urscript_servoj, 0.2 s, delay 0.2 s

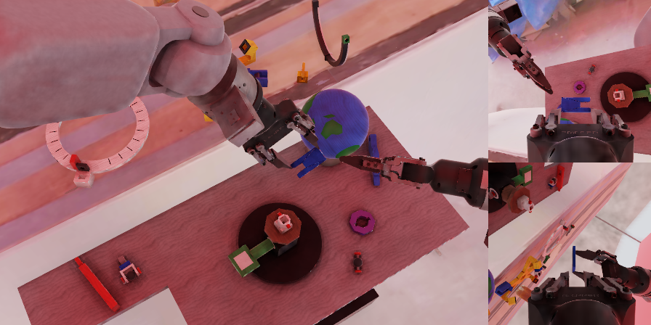R joints 31 33 -95 94 -58 21 47, 478 -60 197, 10 98 -17, -51 20 84, 23. L joints 109 66 -58 -101 -45 -21 29, 478 8 188, 11 -52 -85, -54 68 -49, 50. Camera 99 29 882, 45 8 -89, 18 -98 0
servoj([0.5354, 0.5811, -1.6500, 1.6321, -1.0040, 0.3749, 0.8224]) # right
rq_move(196) # right
servoj([1.9079, 1.1505, -1.0196, -1.7685, -0.7840, -0.3676, 0.4994]) # left
rq_move(130) # left

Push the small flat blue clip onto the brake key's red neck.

servoj([0.5232, 0.6223, -1.6424, 1.6397, -0.9595, 0.3595, 0.7685]) # right
rq_move(198) # right
servoj([1.9079, 1.1476, -1.0199, -1.7684, -0.7816, -0.3672, 0.5021]) # left
rq_move(234) # left
